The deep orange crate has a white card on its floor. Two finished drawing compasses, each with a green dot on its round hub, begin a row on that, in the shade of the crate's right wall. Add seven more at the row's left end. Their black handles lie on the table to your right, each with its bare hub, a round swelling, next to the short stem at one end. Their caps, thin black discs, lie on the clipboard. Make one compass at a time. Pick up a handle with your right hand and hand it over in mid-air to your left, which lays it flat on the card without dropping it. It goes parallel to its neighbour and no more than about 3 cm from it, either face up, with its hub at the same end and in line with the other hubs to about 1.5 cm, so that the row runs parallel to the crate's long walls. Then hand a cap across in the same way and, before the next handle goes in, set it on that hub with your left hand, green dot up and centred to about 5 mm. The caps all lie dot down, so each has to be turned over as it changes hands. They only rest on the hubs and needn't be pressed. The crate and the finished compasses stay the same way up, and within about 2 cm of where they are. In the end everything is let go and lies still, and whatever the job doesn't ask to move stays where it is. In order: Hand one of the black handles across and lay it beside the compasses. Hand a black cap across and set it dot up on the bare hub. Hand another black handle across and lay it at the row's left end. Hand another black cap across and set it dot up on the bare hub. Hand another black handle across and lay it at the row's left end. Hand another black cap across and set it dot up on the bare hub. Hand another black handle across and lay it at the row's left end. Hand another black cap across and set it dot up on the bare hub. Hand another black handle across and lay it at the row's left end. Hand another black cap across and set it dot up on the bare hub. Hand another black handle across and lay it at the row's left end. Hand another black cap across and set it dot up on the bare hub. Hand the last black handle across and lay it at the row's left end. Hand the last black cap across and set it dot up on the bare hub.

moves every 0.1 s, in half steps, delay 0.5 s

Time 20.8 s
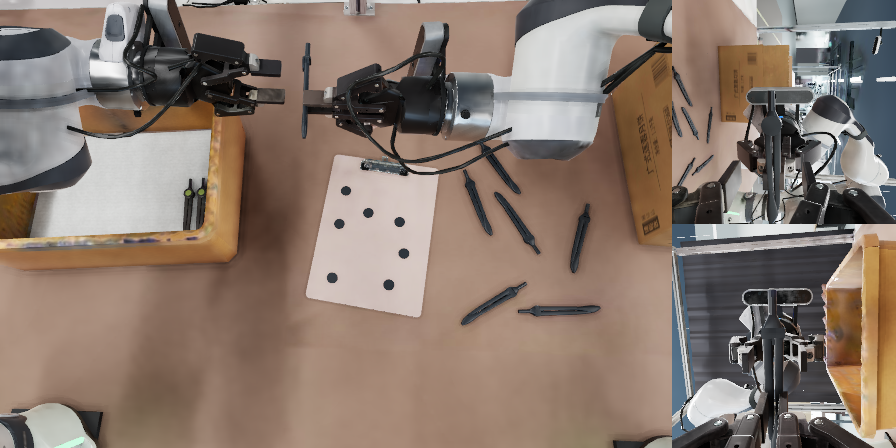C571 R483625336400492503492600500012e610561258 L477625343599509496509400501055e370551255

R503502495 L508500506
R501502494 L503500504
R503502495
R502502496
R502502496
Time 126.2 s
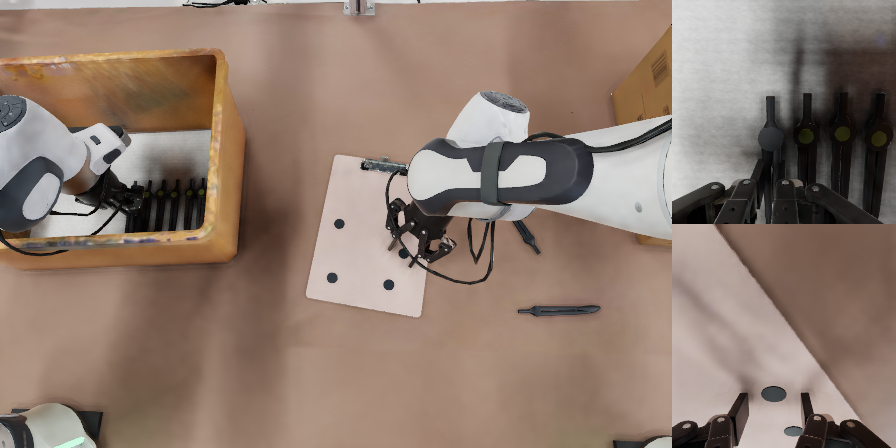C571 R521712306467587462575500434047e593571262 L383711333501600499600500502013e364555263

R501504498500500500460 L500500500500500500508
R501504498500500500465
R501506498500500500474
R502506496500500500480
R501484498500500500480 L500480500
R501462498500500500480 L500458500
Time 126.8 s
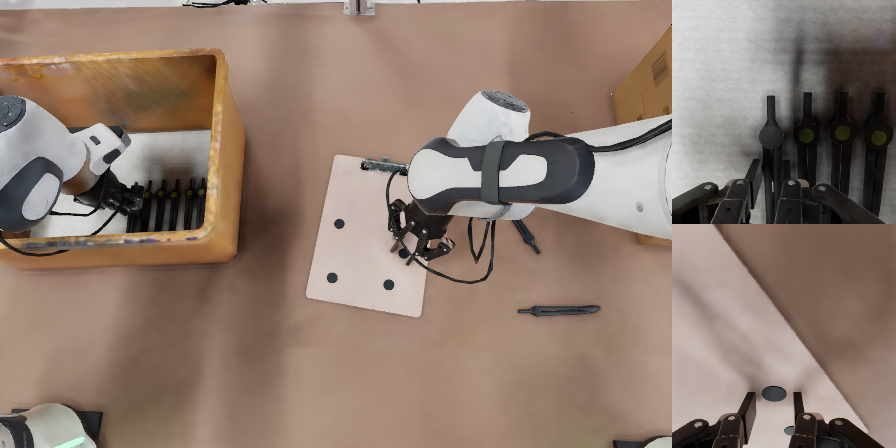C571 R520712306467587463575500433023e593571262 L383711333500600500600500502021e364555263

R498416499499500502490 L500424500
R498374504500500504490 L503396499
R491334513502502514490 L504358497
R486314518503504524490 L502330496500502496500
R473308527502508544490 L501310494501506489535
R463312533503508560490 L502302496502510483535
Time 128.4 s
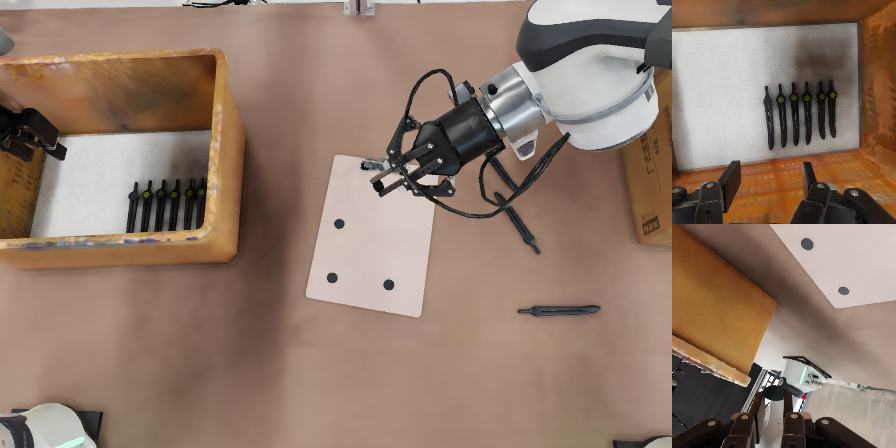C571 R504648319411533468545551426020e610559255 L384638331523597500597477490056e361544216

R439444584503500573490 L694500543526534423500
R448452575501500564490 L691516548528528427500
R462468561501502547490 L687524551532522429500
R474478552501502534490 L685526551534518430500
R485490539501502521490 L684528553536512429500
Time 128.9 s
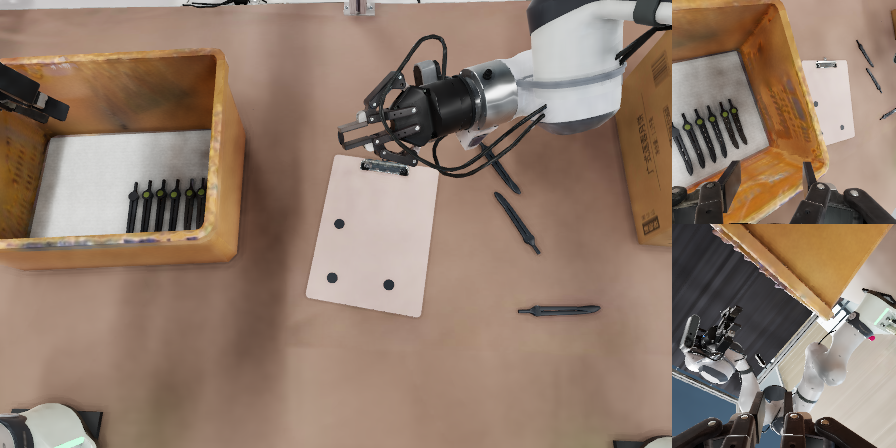C571 R492630330408481467511569429020e611573270 L415621332565576498570439464056e359544217

R491498531501502512490 L681530554537508431500
R494502526501504507490 L670530553534504439500
R494506520 L658526551530502446500
R496508516 L631524551521498463500
R497510510 L610524549513496480500
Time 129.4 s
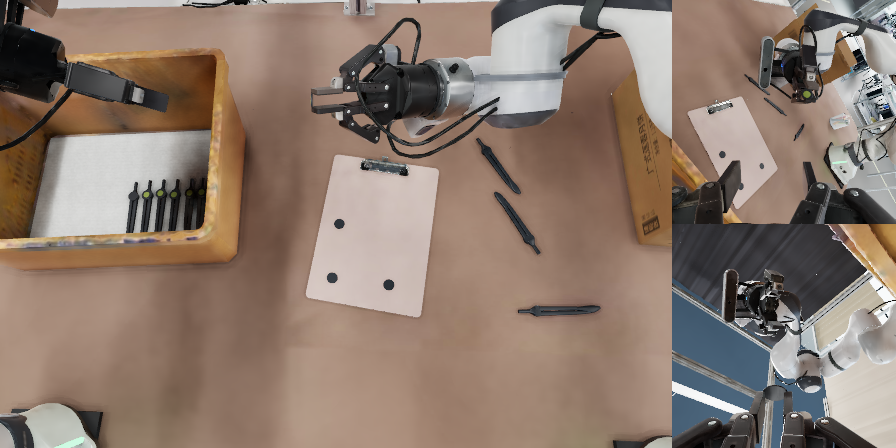C571 R486624336415460466495570429020e609586280 L448621334591541495531423443056e362544230

R497506505 L583520544507496490500
R498502504 L565516540505494496500
R498500499 L550518539503492499500
L541522539502492501500
L530526538502490501500
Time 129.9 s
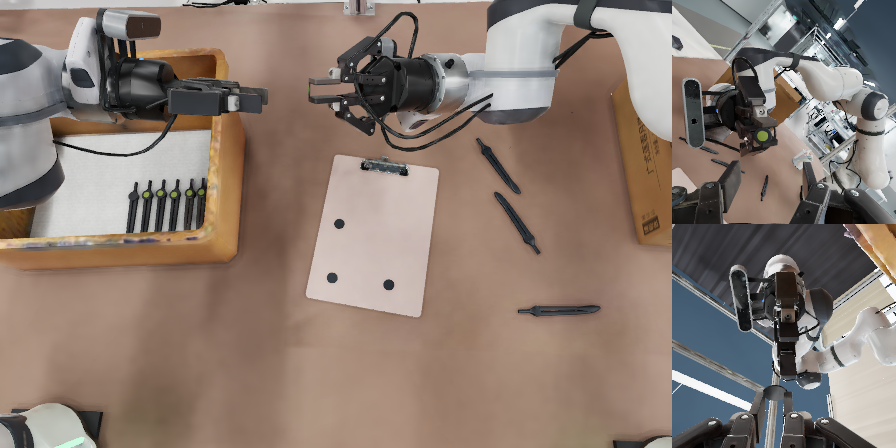C571 R486624339416457467492570429020e608590282 L475623336599511495504428431056e370548246

L521528538502490501500
L515528537501490503500
L513528536501490503500
L513526536501490503500
L513526536501490503500
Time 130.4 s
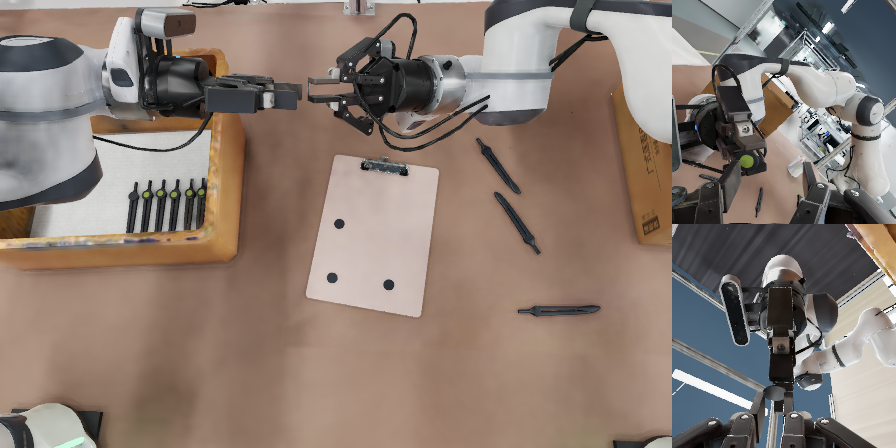C571 R485624339416456467491570429020e608591283 L484622336599508493501429429056e374550251

L512524529499494502500
L509516518
L505508512
L502502505
hold
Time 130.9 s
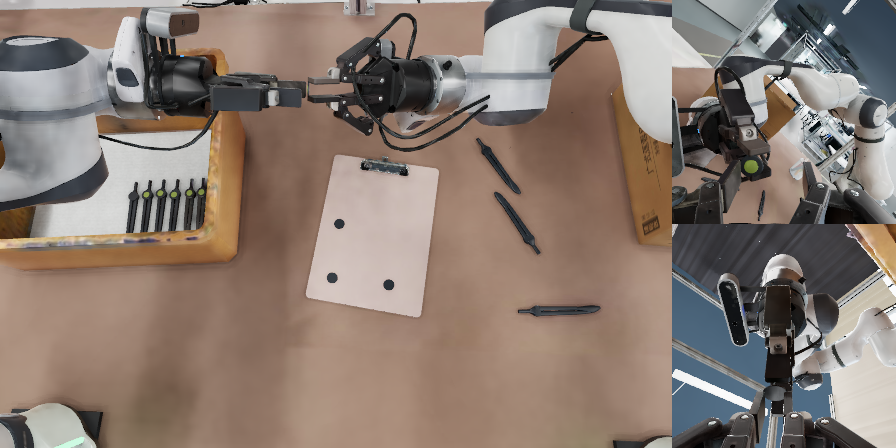C571 R485624339416456467491570429020e608591283 L485624339600509496503429429056e375551252

L497496496
L497496496
L497496496
L497496496
L498496495
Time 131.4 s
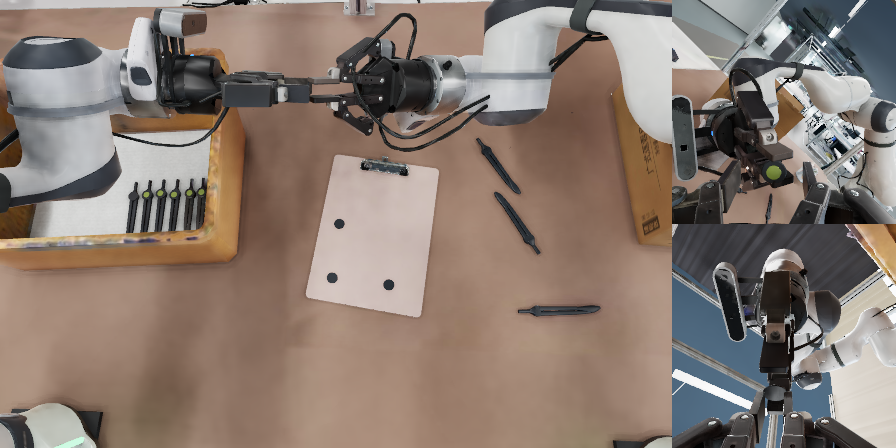C571 R485624339416456467491570429020e608591283 L486626341600509497504429430056e376552255

L497496496
L497496496
L496498495
L496500495
L496500495
L496502495
L496502495
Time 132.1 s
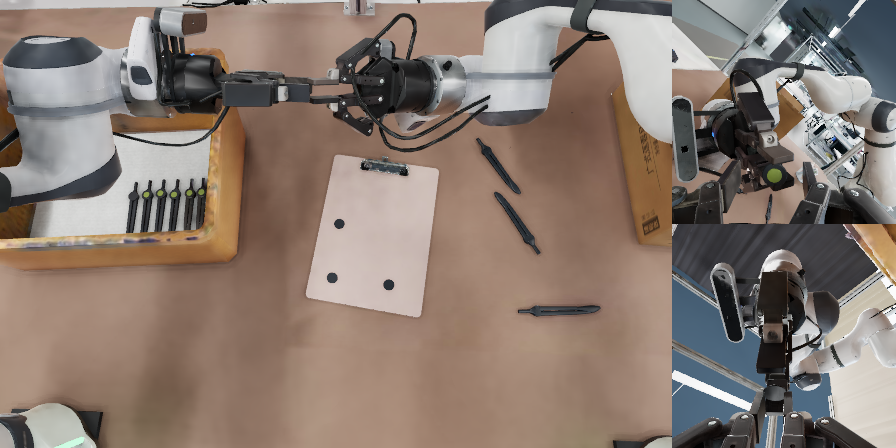C571 R485624339416457467492570429020e608591282 L486626341600509497504429429056e376552255

L497502496
L497502496
hold
L498500499500500500460
L499500502500500500460
L499500502500500500460
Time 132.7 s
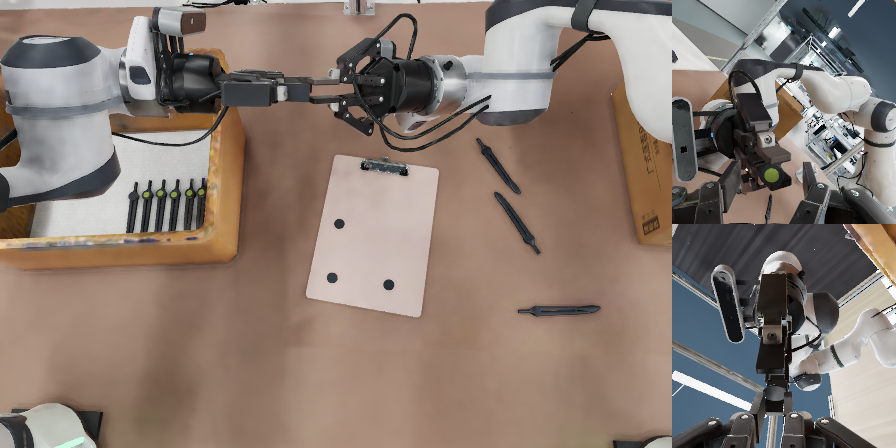C571 R485624339416457468492570429020e608591282 L486626341600509497504429429056e376552254

L499500502500500500460
L499500502500500500468
L499500502500500500477
L500498500500500500480
L500498500500500500480
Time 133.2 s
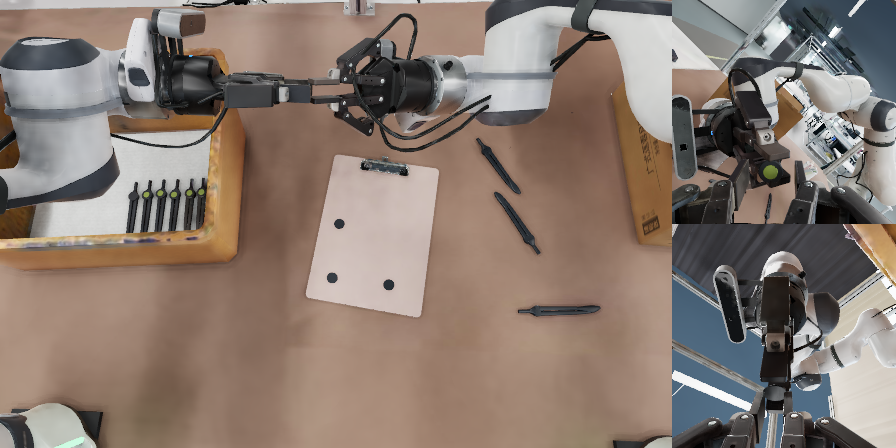C571 R485624339416457468492570429020e608591282 L486626340600509497504429429032e376552254

L500498500500500500480
hold
R500500500500498500518
R500500500500500500518
R500500500500498500518
R500500500500498500511
hold
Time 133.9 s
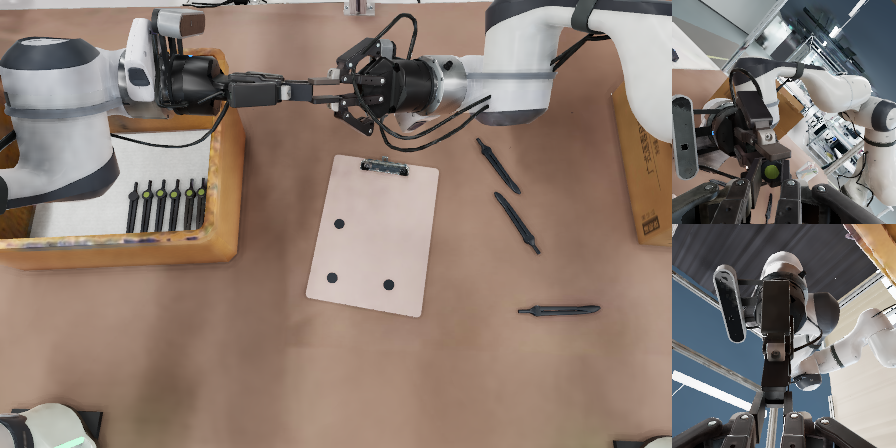C571 R485624339416457468492570429020e608591282 L486626340600509497504429429020e375551254

hold
hold
hold
hold
hold
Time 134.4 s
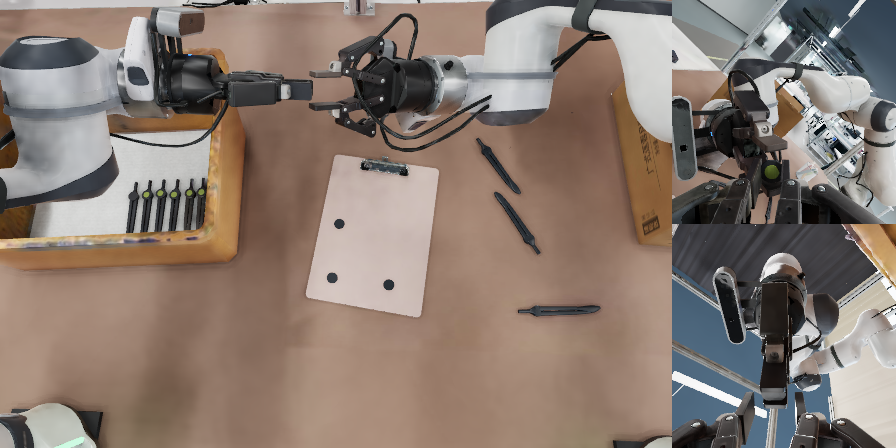C571 R486624339416457468492570429038e608591282 L486625341600509497504429429020e375551254

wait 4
R519510507 L479500503
R536520514501500498500 L453498503501500503490
R554534516509502487500 L423496501507500513490
R566540516514506476500 L398492497511504522490
R582550515527508460500 L363484491519506537490
R592554509537510445500 L336480488526508549490
R600566506548510432500 L312478485530510560490
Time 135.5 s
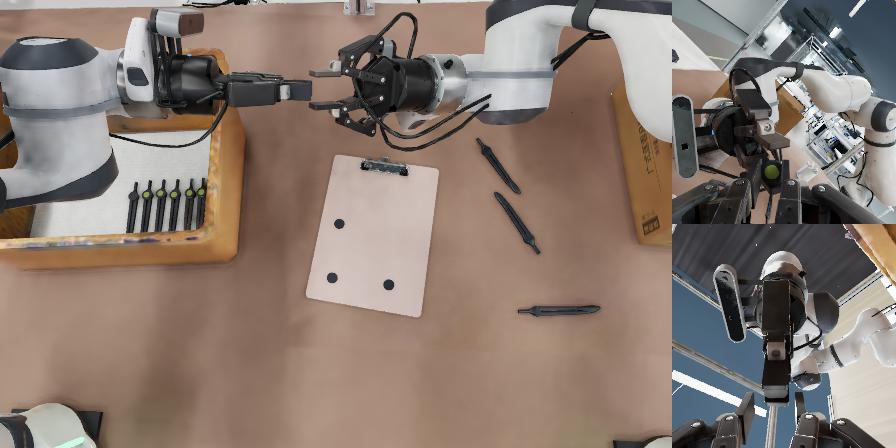C571 R487626340415459467493571430038e609590282 L483626342599510498506430429020e374550252

R606572503556510425500 L302478482533512564490
R611578498561504424500 L299480481532514566490
R612584496563500424500 L301484482531518567490
R613590495562494426500 L302490482528520568490
R611594494561490428500 L304492483525524569490
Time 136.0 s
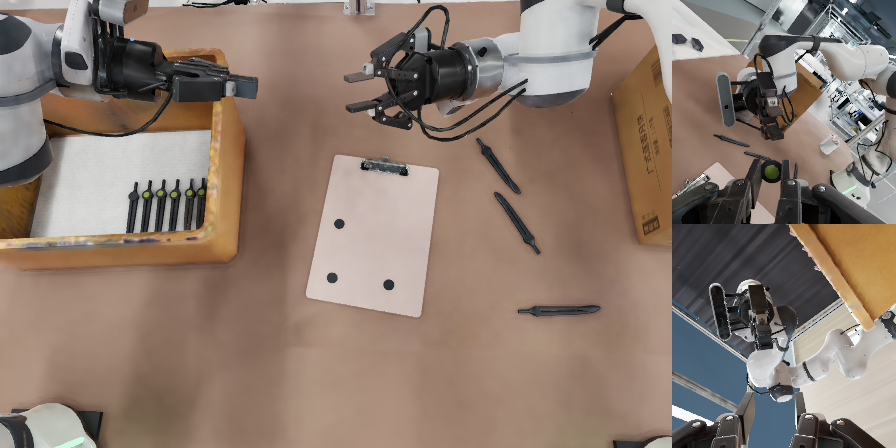C571 R501635344408484463510581442038e613584279 L459626343594533497518442420020e367547244

R614594493560486430500 L306504484521528569490
R617592490560482430500 L305514486516532569490
R621590487558478431500 L321554490512534569490
R624586485555474432500 L336590491510536568490
R630584483552470432500 L381638491505534556490
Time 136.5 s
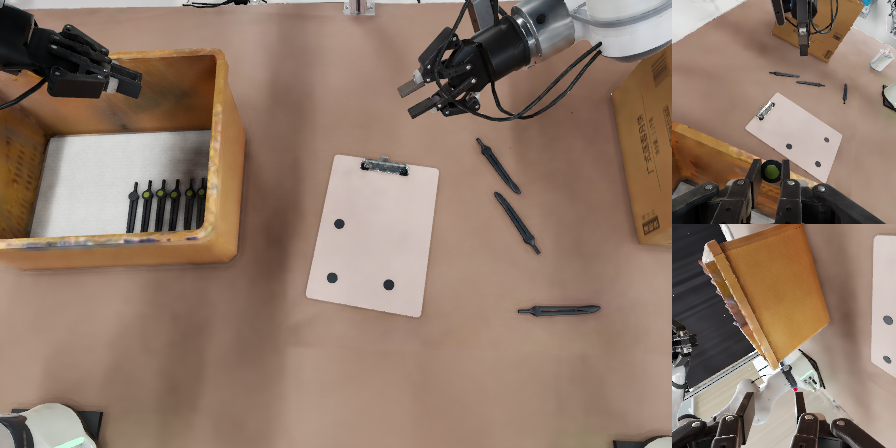C571 R525651348418547467556580477038e614568267 L417623342566575501529476407020e360544227

R633582480551466434500 L418672494505532547490
R636584480547462434500 L457700496502528537490
R634584479543456437500 L480710494500524531490
R618606479535456444500 L491712495497522528490
R601628482527458451500 L496710495498522526490
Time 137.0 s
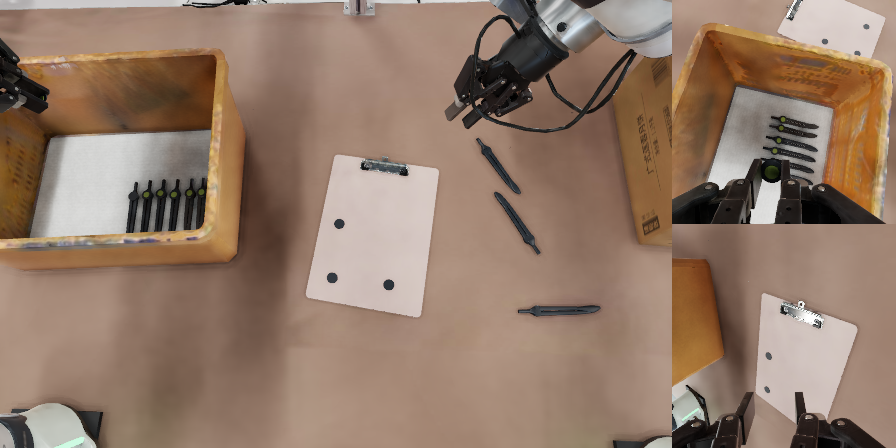C571 R546665350450584479585552507038e612561259 L387632341532595502521495402020e359544224

R563644483516470468500 L498700499497520523490
R531652487509480482500 L500692500497516523490
R508640493505486494500 L502668501497512519490
R496624498504490497500 L504646502497510514490
R494598499503492499500 L504616502495508509490
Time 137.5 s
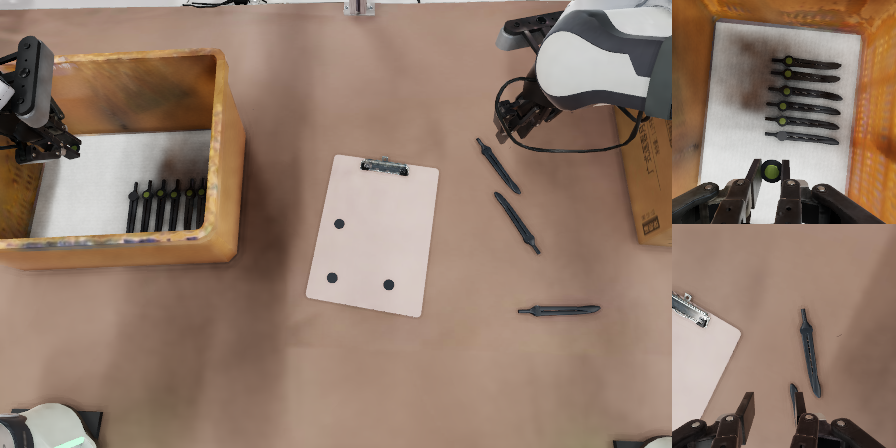C571 R571681350492600496592509537038e610558254 L382669341512599501510500401020e361545236

R491576500503492499500 L502592501496506507490
R489552499504492502500 L501564503495504504490
R488538501504492502500 L503544504496504503490
R487530500504492502500 L502532505496504503490
R487526498502492501500 L503526504496504503490
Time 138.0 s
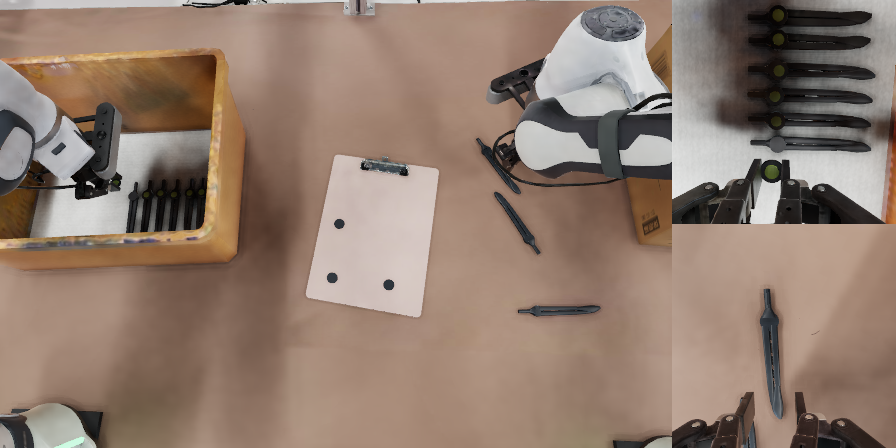C571 R577706348501600498591500542038e607564261 L382701340502600501504501400020e365551256

R487524498502492501500 L503522504496504503490
R487522498502492501500 L503520504496504503490
R487520500502492501500 L503516504496504503490
R487518500502492501500 L501514503496504503490
R487518500504492502500 L501512503496504503490
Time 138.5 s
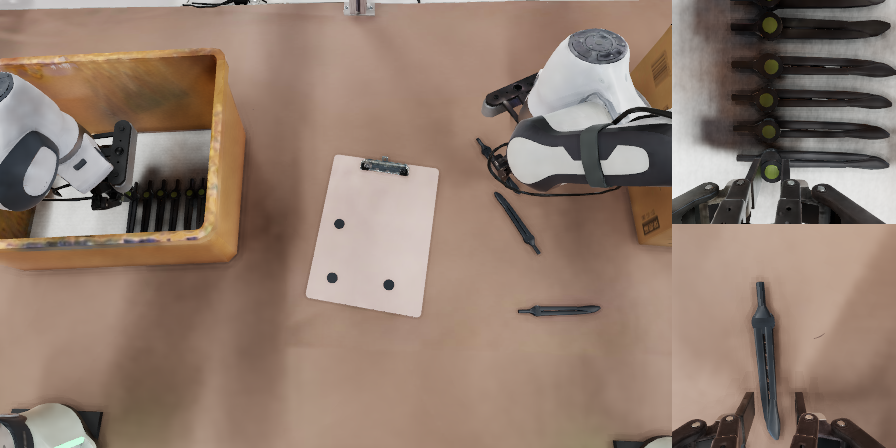C571 R577710348501600499590500543038e605567264 L382707340501600501504501400020e366555263

R487516500501494503500 L501512503496504503490
R489512499 L502510501
R494506499 L502508501
L501504498
R503496504
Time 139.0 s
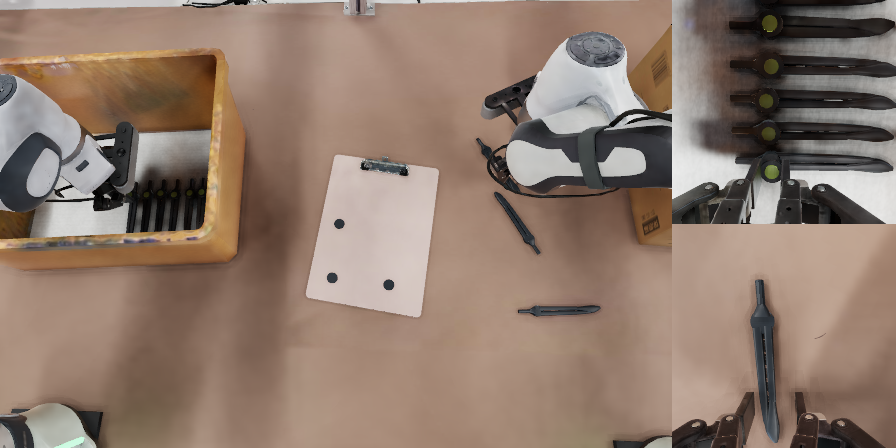C571 R576712348501600499590499544038e605568265 L382708340501600501503501400020e367556264

R504496502 L497498496
R504498500 L496496495
L497496496
R500498496 L496496498
R497498496 L496496498
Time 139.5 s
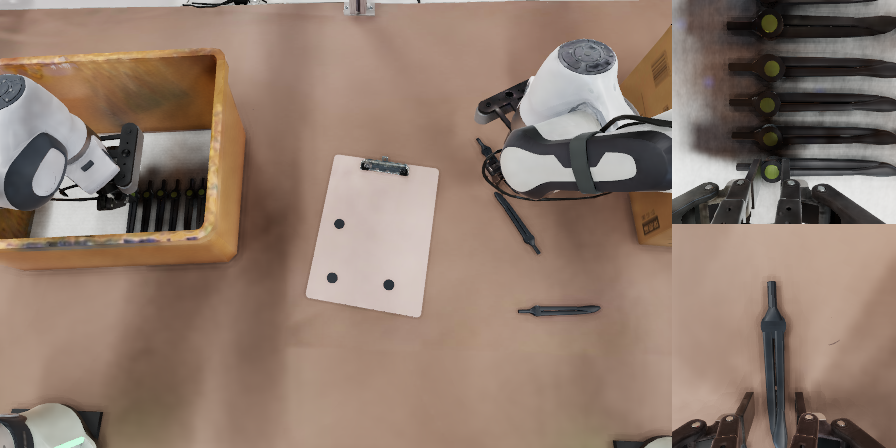C571 R575714348501600499589500546038e605569265 L383710341500600500502500400020e367556266

R497498496 L496496498
R499498497 L496496498
L498496499
L498496499
L499496497
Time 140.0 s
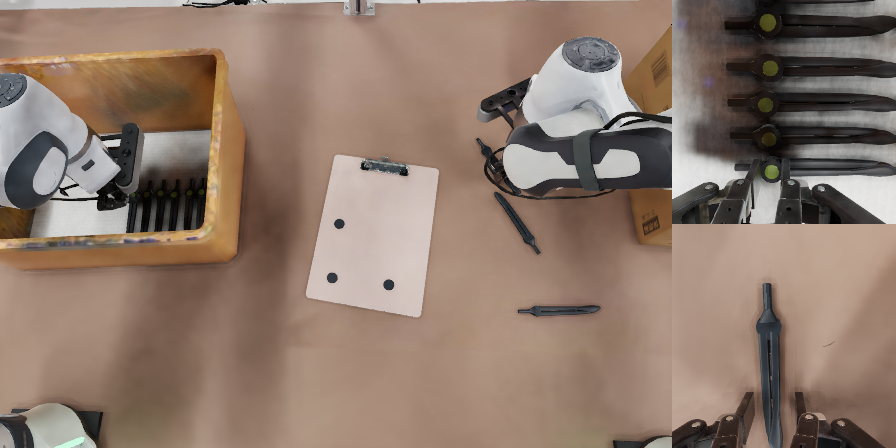C571 R575713348500600499589500546038e605569266 L383710340500600499502499400020e367557266

hold
hold
hold
hold
hold
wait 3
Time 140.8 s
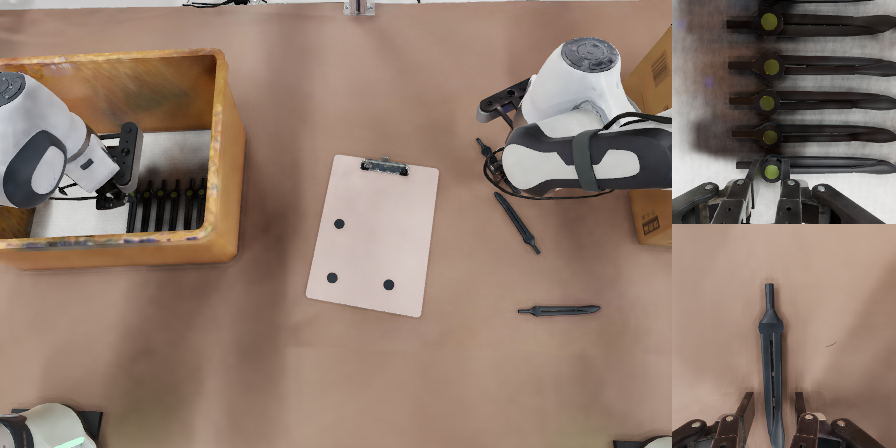C571 R575713348500600499589500546038e605569266 L383710340500600499502499400020e367556266

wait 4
R502498496500500500462 L501500503502500501514
R502500496500500500462 L501502503502500501513
R502500496500500500465 L501502503502500501513
R502502496500500500475 L501502503500500500505
R502502496500500500484
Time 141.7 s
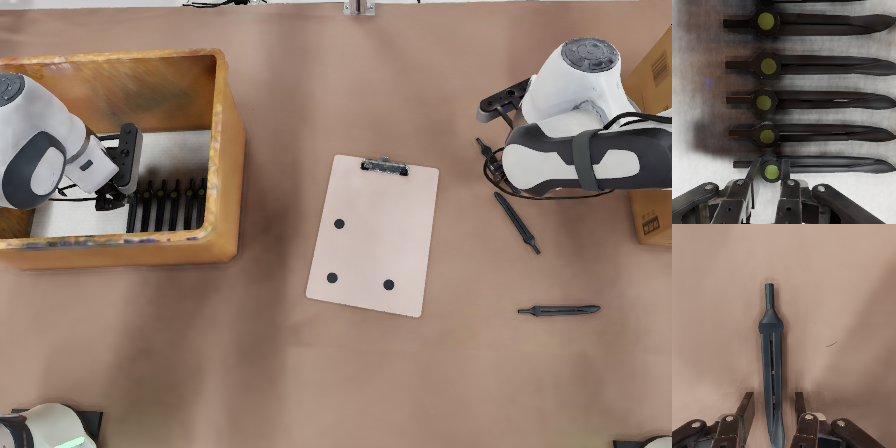C571 R575713348500600499589500546036e605569266 L382710340500600499502499400020e367556265

R500502496500500500488
R500478496500500500488 L501480503
R500454496500500500488 L501458503
R493404496501500503490 L499420502
R487362495502502505490 L499390497
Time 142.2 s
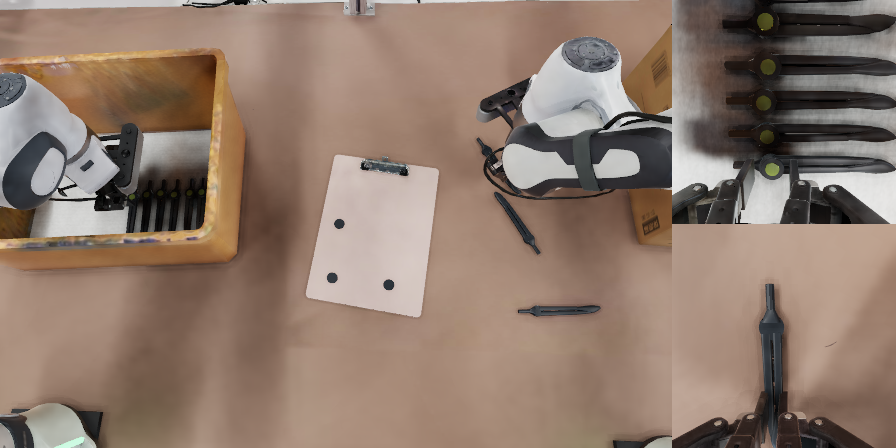C571 R575713348500600499589500545012e606567264 L383709340500600499502499400033e367555264

R463328490502506519490 L500348496499498497523
R442312482501510530490 L499320493498496495523
R413318473501514547490 L500300491497488487520
R396332470500516558490 L501294489497482480510
R376358466498520571490 L500294491496478473500
R363380466494522578490 L499298493495476470500
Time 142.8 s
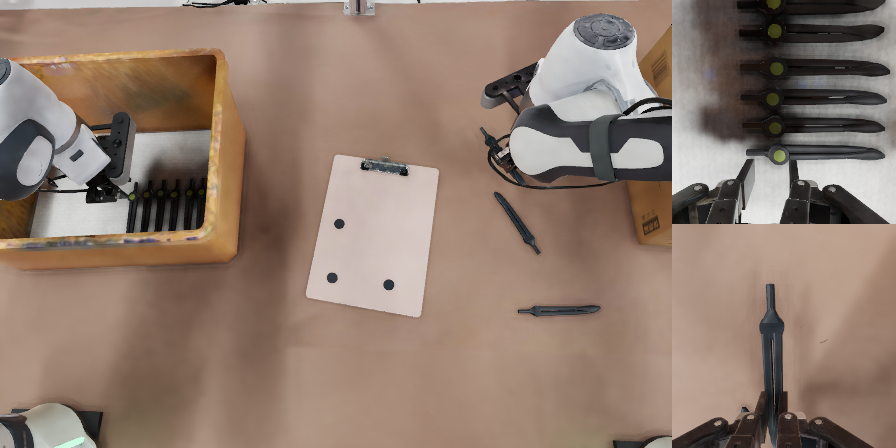C571 R571694349495600500590505543012e609561257 L382694342499600500502500400040e365551253

R353396468492524581490 L511302496494472463500
R348406472489524584490 L527304500490468457500
R345410477486520585490 L564324506484458447500
R345410482484518584490 L596342511479448440500
R344412490483514586490 L631386515471444434500
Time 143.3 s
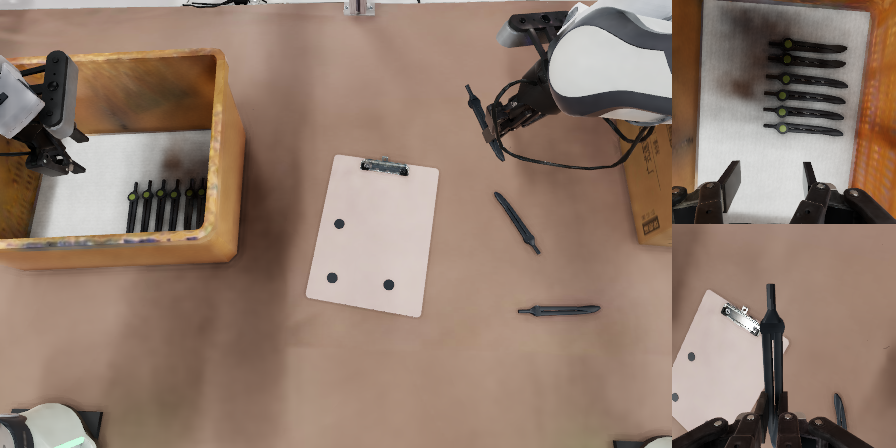C571 R546662344452588501584546529012e614552244 L381656340510599500517499401055e361544232

R341416495483510586490 L655420518466442431500
R348426503482506583490 L672460520458444432500
R354434513482506579490 L681484523452446431500
R375448521484504566490 L690502523447450433500
R394458527486504558490 L691512526444452433500
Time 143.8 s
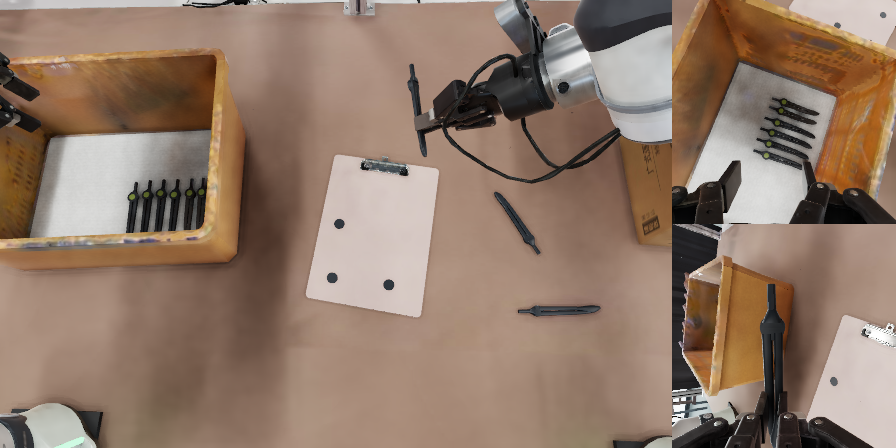C571 R517643337414551502551585514012e614551242 L392627340539592500540483410055e359544222

R425474529490502542490 L689514531441456434500
R447486529492502529490 L685514534439458435500
R472500528494502517490 L682514534436464436500
R486506527495502509490 L680514538433468437500
R494510524 L670514537437476443500
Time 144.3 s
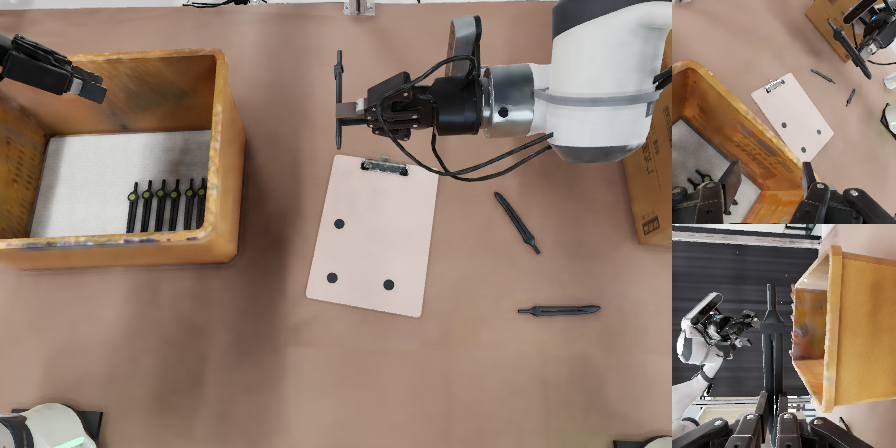C571 R490627332400504502504600503012e611555249 L425621340576565496549438439055e360544228

R496510521 L661510537440482445500
R497512519 L637504539457488460500
R497514519 L617502539473492473500
R498514517 L591498537488494485500
R497512514 L571494536494494490500
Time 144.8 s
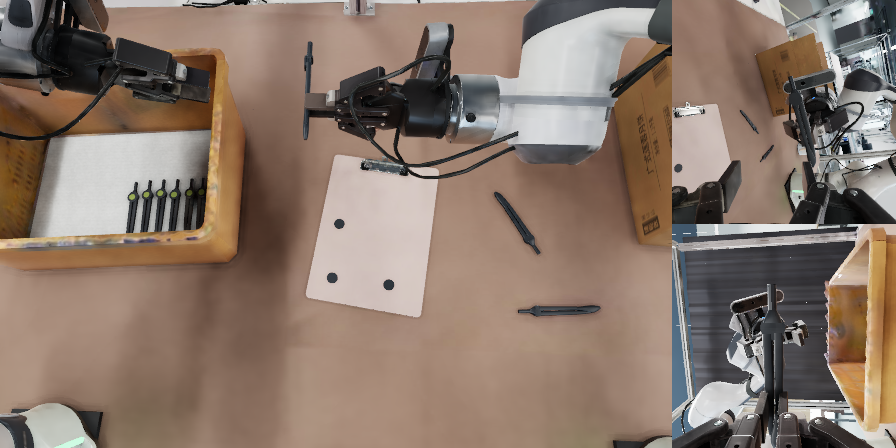C571 R484623334400492502492600501012e609559256 L462624340597524496523404485055e367547243

R496508507 L553496536496494494500
R496504503 L544498536498492495500
L533502537499492497500
L524502537499492497500
L516502535499492497500
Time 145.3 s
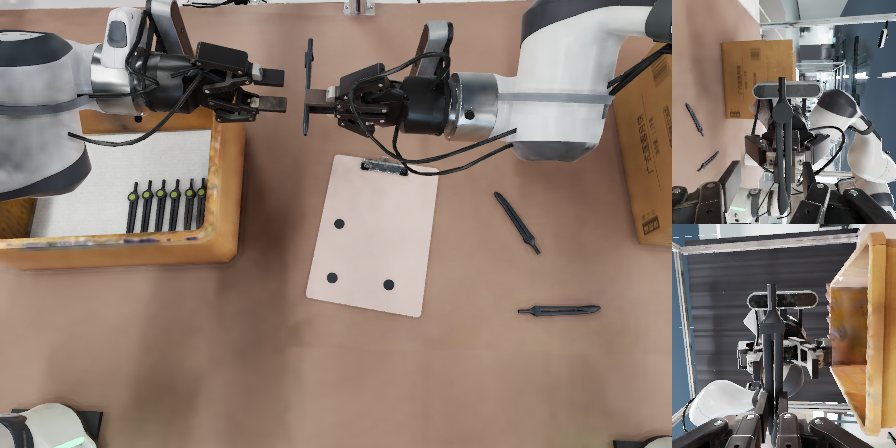C571 R484625336400491503491600499012e609560257 L481625340599510494510401499055e373551253

L514502534499492497500
R502502496 L512502533499492497500
R502502496 L512502533499492497500
R502502496 L511504528501494498500
R502502496 L509504518
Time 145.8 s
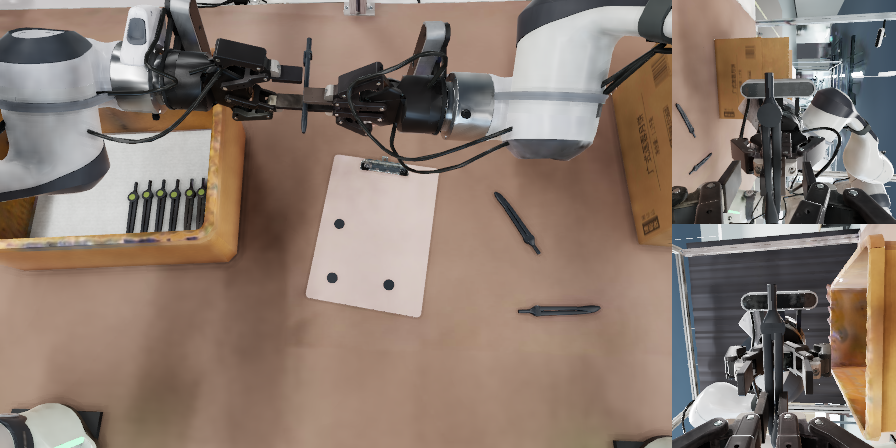C571 R483625336401490503490600499012e609561258 L484625341599510494510400500055e374552255

R502500496 L504502511
R502500496 L500500504
R503500495 L496498503
R503500495 L496498500
R501500494 L496498498
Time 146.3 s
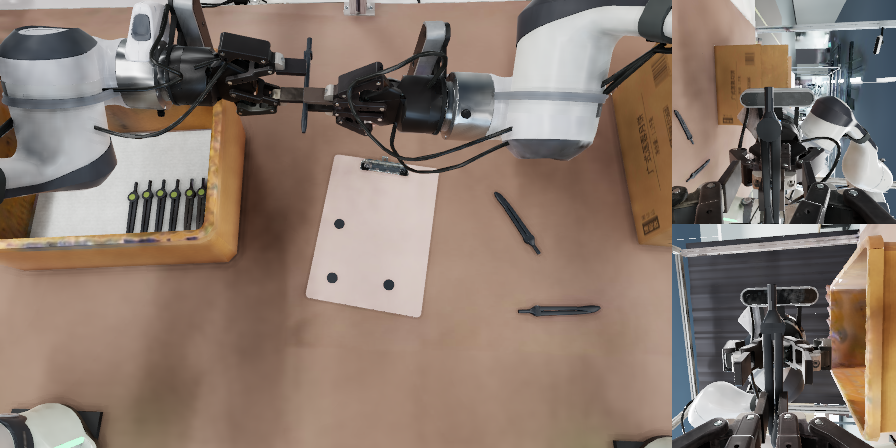C571 R483625337400491503491600499012e609561258 L485625344600509497509400501055e375552256

R501502494 L497500496
R501502494 L498500495
R502504496 L498500495
R502502496 L498500495
L497500496
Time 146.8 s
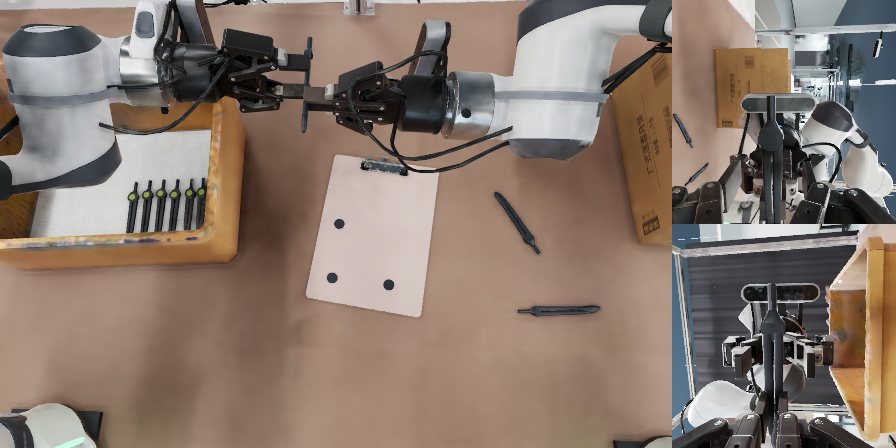C571 R483625337400491503491600500012e609561258 L485625345600509497509400501055e375553257

L497500496
L497500496
L497500496
L497500496
L497500496
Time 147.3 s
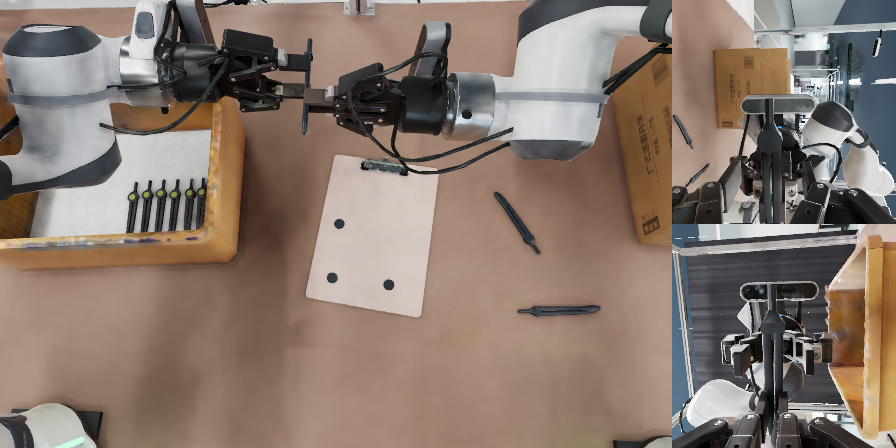C571 R483625336400491503491600500012e609561258 L486625345600509497509400500055e375553257

L497500496
L497500496
L497498496
L497498496
L499496497
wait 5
L500500500498500499460
L500500500498500499460
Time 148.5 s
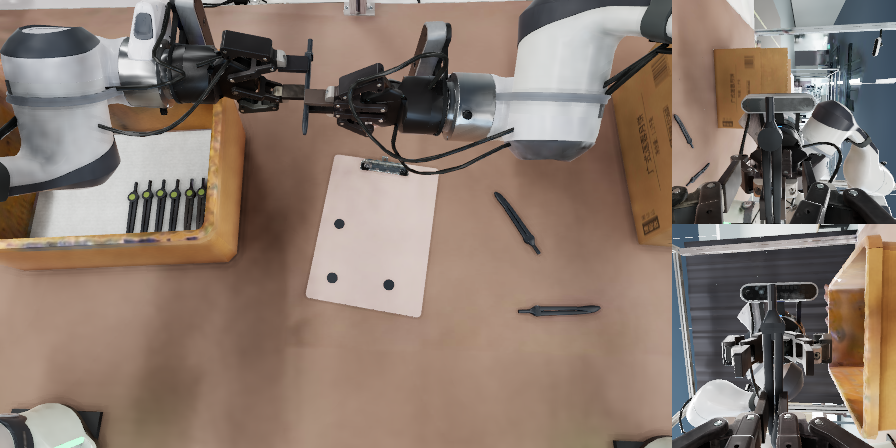C571 R484625336400491503491600500012e609561258 L485625345600509497509400500055e375553257

L500500500498500499460
L500500500498500499460
L500500500498500499468
L499498502500500500478
L499498502500500500488
L501498503500500500488
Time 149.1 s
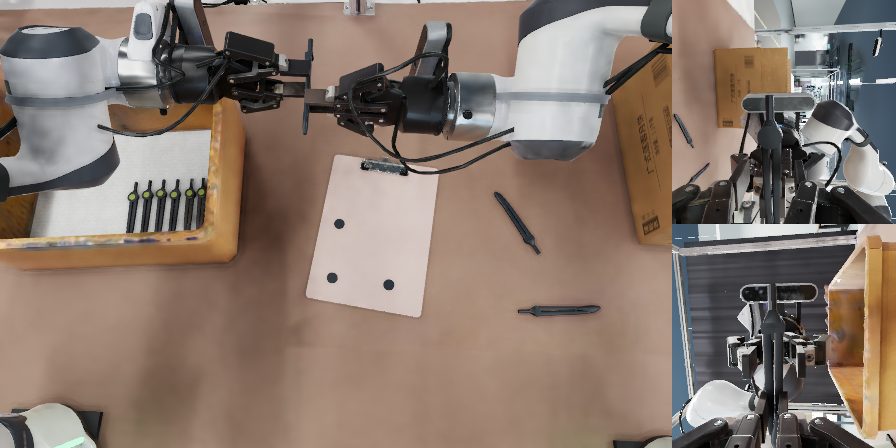C571 R484625336400491503491600500012e609561258 L485625345600509497509400500032e375553257

L499498502500500500488
hold
R498500499500500500526
R500500500500500500526
R500500500500500500525
R499500502500500500517
R515502501500500500508 L479498501
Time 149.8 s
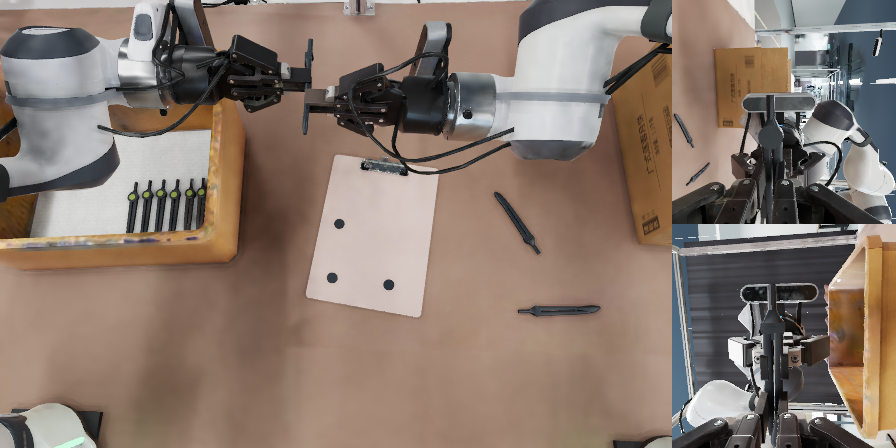C571 R484625336400491503491600500012e609561258 L485625345600509497509400500012e375553257

R531504500 L457496501
R538516497498496490510 L427496494499502511490
R539524490493492483510 L403498487498502521490
R527536487489488470510 L369496476497502537490
R515548488485486459500 L345490466498502548490
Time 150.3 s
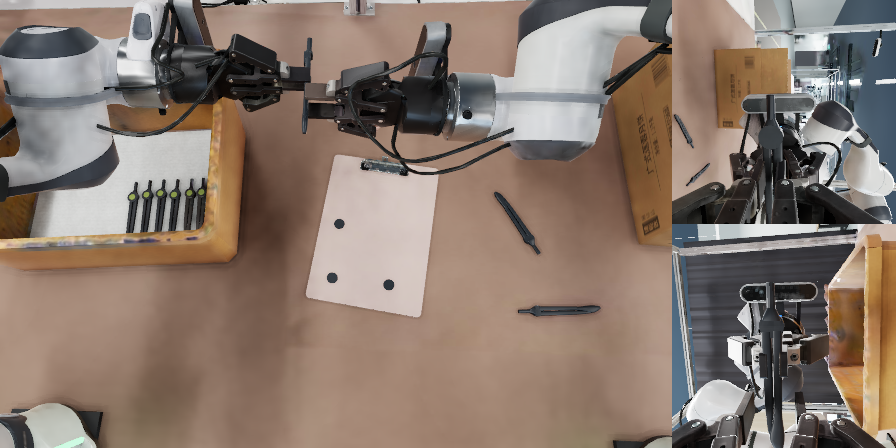C571 R484625336400492503492600499038e609560257 L485625345600509498509400500013e374552256

R504564488482484448500 L321490463498500557490
R493572492481482441500 L309490461500498563490
R484578496478482437500 L304492461500496565490
R479584503478482437500 L303496463500496567490
R477588506473486439500 L305498464500494567490
